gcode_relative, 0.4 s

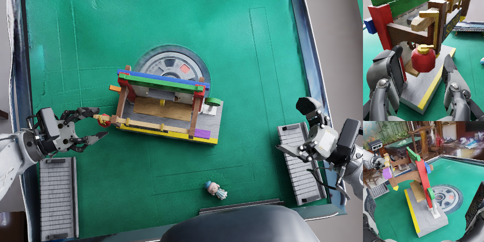R 338 -216 291, 62 77 17, 78 -59 -21, 120. L 401 205 209, 23 -97 2, -97 -23 -2, 47. Camera 216 33 1147, 17 -2 -98, -13 -99 0

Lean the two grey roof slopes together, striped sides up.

T1 G91 G1 X0.0 Y0.0 Z0.0 A0.0 B0.0 C0.0 S120.6
T2 G91 G1 X-3.9 Y16.6 Z-0.4 A0.0 B0.0 C0.0 S47.7
